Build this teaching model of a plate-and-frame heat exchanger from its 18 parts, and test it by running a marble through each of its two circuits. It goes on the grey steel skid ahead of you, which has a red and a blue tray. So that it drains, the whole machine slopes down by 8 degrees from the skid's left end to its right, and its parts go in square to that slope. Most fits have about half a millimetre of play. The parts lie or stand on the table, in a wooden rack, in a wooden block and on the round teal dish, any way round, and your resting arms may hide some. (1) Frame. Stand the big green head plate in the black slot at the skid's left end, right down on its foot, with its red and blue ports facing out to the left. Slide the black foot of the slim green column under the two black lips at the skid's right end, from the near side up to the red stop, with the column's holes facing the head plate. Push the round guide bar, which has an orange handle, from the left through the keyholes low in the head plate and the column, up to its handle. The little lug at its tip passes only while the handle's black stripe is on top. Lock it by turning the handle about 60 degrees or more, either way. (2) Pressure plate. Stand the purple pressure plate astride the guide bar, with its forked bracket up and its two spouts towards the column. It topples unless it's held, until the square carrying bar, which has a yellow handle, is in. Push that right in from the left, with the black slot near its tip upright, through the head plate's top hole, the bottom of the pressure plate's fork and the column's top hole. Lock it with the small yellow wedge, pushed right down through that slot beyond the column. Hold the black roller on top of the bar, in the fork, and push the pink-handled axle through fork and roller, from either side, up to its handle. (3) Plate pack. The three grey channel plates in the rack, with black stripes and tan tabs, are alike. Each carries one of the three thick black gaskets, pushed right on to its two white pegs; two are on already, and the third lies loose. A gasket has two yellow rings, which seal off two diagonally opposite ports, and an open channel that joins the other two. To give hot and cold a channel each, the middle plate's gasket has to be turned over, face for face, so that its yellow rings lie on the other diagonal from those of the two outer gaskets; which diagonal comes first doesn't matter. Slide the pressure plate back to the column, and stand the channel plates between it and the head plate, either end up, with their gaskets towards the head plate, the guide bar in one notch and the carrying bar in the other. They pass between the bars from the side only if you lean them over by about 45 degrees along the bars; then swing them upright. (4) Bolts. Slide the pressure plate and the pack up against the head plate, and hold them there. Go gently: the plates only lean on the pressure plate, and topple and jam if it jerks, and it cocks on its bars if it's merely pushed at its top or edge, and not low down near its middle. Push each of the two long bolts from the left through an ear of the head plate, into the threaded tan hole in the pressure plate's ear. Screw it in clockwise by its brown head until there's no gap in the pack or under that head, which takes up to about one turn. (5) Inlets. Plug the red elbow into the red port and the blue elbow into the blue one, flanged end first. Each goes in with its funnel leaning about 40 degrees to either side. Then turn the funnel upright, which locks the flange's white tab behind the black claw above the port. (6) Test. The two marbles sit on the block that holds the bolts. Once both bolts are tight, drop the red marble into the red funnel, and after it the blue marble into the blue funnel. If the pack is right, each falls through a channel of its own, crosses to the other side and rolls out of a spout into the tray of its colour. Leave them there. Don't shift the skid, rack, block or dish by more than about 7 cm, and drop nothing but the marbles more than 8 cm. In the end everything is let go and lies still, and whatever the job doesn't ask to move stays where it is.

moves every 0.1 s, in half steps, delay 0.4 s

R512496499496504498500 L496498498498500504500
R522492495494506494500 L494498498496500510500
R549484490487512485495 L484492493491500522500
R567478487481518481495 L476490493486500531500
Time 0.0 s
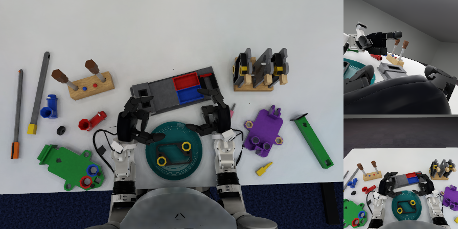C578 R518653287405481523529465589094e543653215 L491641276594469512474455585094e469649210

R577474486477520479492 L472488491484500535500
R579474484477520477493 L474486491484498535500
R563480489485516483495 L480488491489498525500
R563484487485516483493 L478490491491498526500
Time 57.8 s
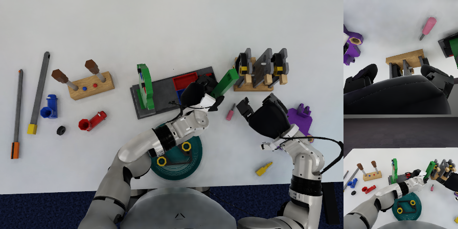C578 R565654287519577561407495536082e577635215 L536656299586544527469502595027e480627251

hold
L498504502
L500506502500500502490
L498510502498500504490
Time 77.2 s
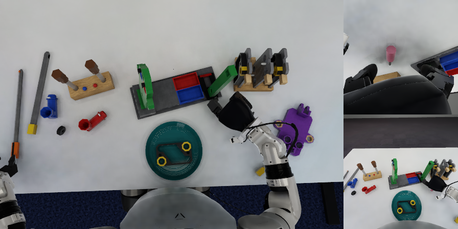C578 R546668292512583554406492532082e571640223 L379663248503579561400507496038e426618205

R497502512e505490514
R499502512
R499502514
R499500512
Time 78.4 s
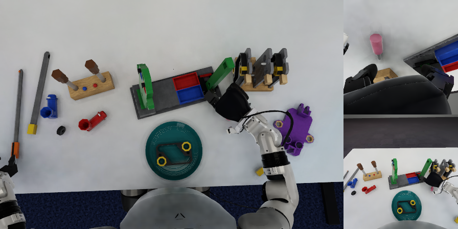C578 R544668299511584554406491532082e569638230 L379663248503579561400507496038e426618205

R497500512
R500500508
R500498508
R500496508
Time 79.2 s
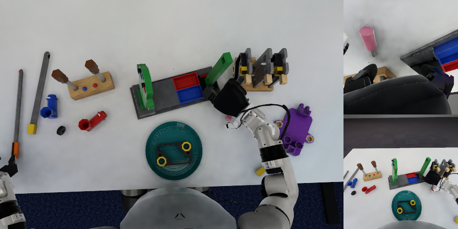C578 R543668302511584553406493532082e569637233 L379663248503579561400507496038e426618205

hold
hold
L502504504
L502510508
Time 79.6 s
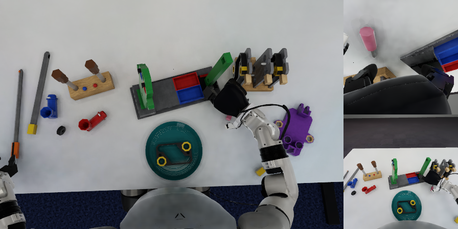C578 R543668302511584553406493532082e569637233 L379663248503579561400507496038e426618205

L501518512
L502522510
L502520508
L500518506
L500516506
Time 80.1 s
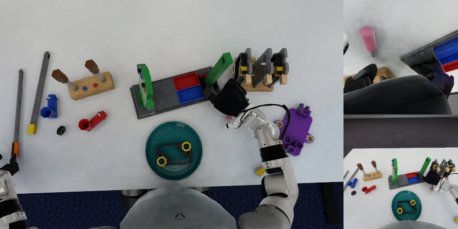C578 R543668302511584553406493532082e569637233 L379664250504579561400507496038e426619206

L500516506
L500512508
L500510506498500500496
L500510504
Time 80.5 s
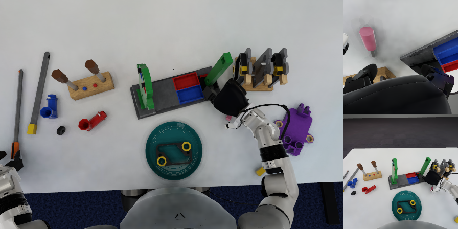C578 R543668302511584553405493532082e569637233 L380668252503579561400507496038e427621209

L500508502498500500479
L500504502498500500480
L500502500498500500486
L502502500500500500495
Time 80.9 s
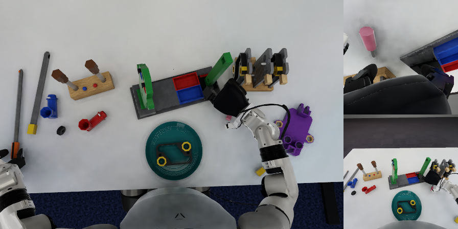C578 R543668302511584553405493532082e569637233 L380669253503579561400507496038e428622211

hold
hold
hold
L502500502500502500488
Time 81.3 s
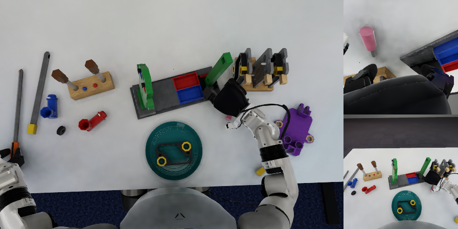C578 R543668302511584553405493532082e569637233 L380670254503579561400507495020e428622212

L500500502500500500488
L500500500500500500493
L500500500500500500493
L500500500500500500493
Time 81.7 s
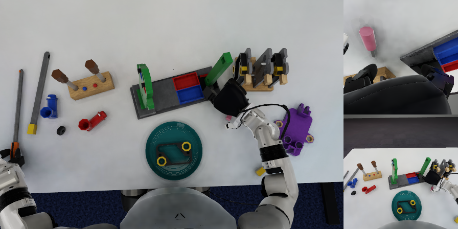C578 R543668302511584553405493532082e569637233 L380670253503579561400507495019e428622212

L500500500500500500486
hold
hold
hold
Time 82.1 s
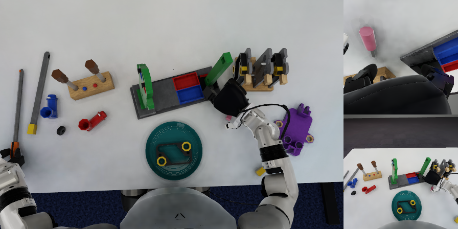C578 R543668302511584553405493532082e569637233 L380670254503579561400507495018e428623212

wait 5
L500494500
L500488500
L500472500
L498456500
L498446504
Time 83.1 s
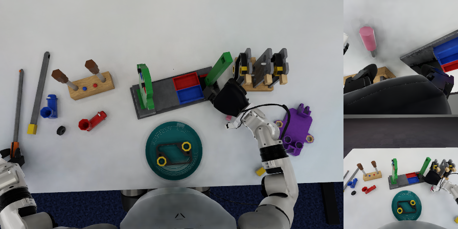C578 R543668302511584553405493532082e569637233 L380670254503579561400507496018e428622212

L498446508
L498456508
L498468504
L498480504
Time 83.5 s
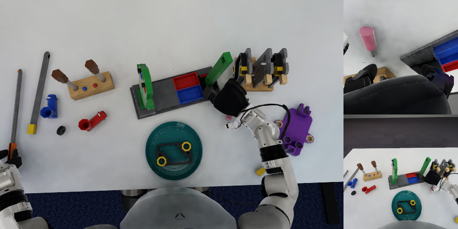C578 R543668302511584553405493532082e569637233 L380666253503580560400507496018e427620210

L496486504
L496488504
L496488504
L496488504
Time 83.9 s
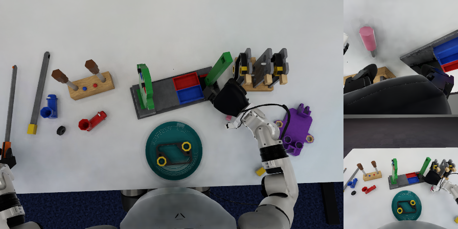C578 R543668302511584553405493532082e569637233 L380660253504580560400508496018e426617209

L494488504
L496492502
L498496500
hold
hold
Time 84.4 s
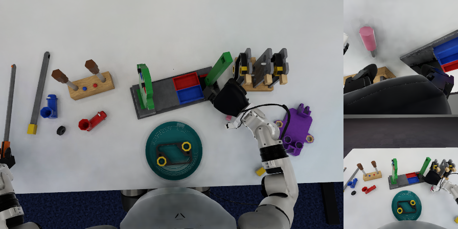C578 R543668302511584553405493532082e569637233 L380660253504580560400508496018e425617209

hold
hold
R500500494500496500500
R501500486498490502500
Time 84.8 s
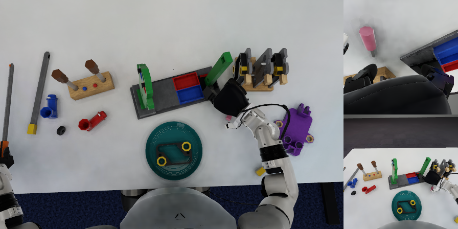C578 R543668302511584553405493532082e569637233 L380659254503579561400508495018e425616209

R501498476496478502500
R498500464492466504500
R496488460492464506500
R494476458490466506500
R496444454492476504489
R494418450496484504489
R494398450498492504481
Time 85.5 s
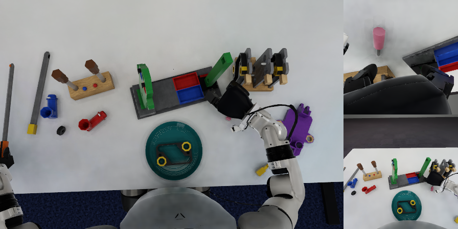C578 R544666298502585553402492517082e573633232 L380659253503579561400507496018e425616208

R492390450498496504484
R494388450498498504479
R496394450498498504485
R496418462498496504486
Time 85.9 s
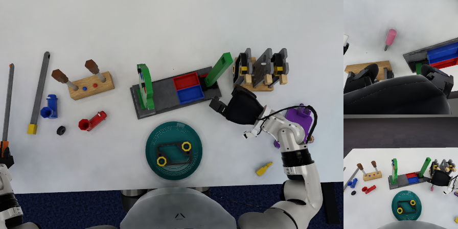C578 R545656291497586551401492508077e578628230 L380659253503579561400507495018e425616208

R495442472498498504492
R497474484496498504495
R500490490
R502502496
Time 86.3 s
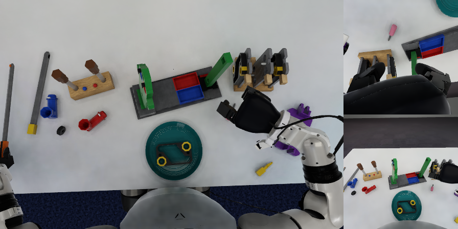C578 R545637284496586551401492507055e583620225 L380659253503579561400507495018e425616208

R504502498
R504504498
R504504498
R506504498
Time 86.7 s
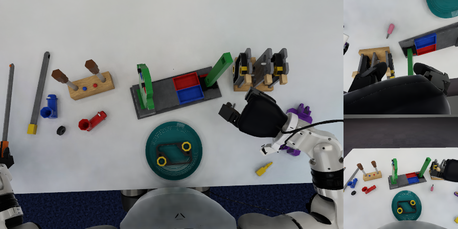C578 R544631281494586551401490505050e584616224 L380659253503579561400507495018e425616208

R504504498
hold
hold
R500496502502502502500e500502500
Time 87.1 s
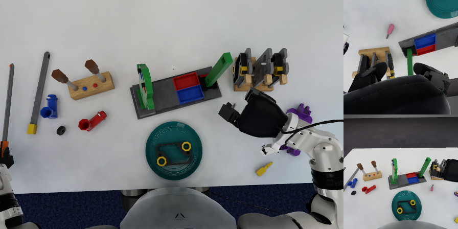C578 R544631281494586550401490505050e584616224 L380659253503579561400507495018e425616208

R498484510508504506500e500504502
R495466522515506515500e498508506
R492444534525508523500e496512510
R492420544534512534500e493516514
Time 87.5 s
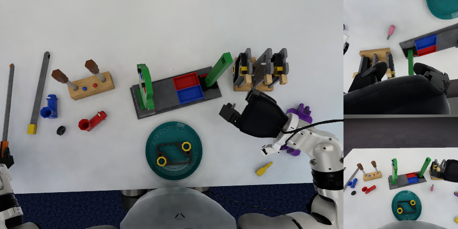C578 R544632281494586550401490505050e584616224 L380659253503579561400507495018e425616208

R498398548544516540500e491520518
R504378548550518548500e487522521
R516360543557520555500e485524525
R534348536561524561500e483524527
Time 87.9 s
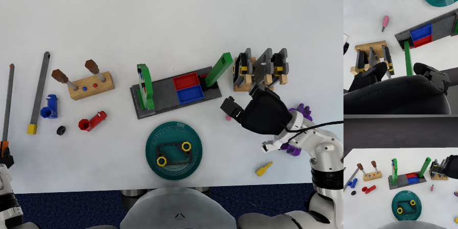C578 R543625285488580558402480507050e584617225 L380659253503579561400507495018e425616208

R553338523567526567500e478524531
R574334506569528571500e474524535
R597340487570530578500e470522539
R620354470570532584500e468520540
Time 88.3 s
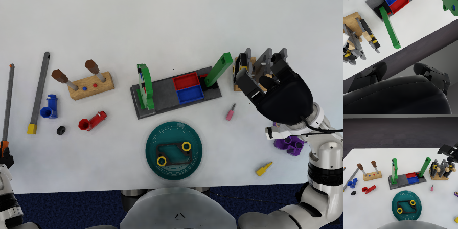C578 R544604293474553581415448506050e581621229 L380659253503579561400507495018e425616208

R640378453570532590500e464518542
R655410441568534593500e460516544
R665448434563536597500e456512546
R665490434555538599500e452508546
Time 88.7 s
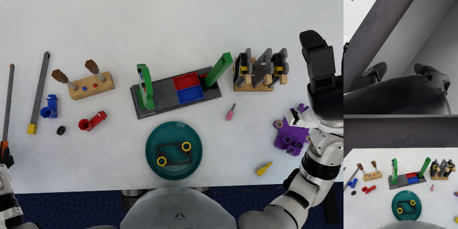C578 R557574294475502597448415488050e576626235 L380659253503579561400507495018e425616208

R659534438549536603500e448504544
R643574447541536602500e446500543
R620610460531534604500e442496541
R591636474521532603500e440492537
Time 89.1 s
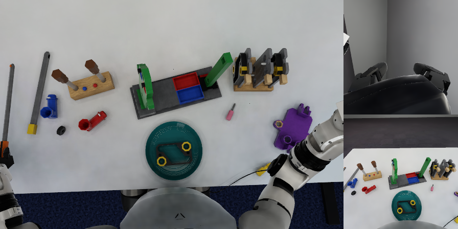C578 R590558282515453587505413452050e568629244 L380659253503579561400507495018e425616208

R557654491511528601500e440490535
R522662503501522598500e438486531
R487662515491516594500e439484527
R457654520484512587500e439482523
